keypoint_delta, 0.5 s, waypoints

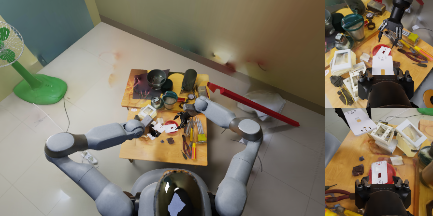R 83 1279 562, -53 84 -11, -17 2 99, 74. L -44 1184 481, 38 87 33, 66 0 -75, 66. Camera 1352, -1 88 48, 100 1 0

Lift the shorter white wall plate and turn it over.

R492503499514508496506505504 L499500500474500531528500469
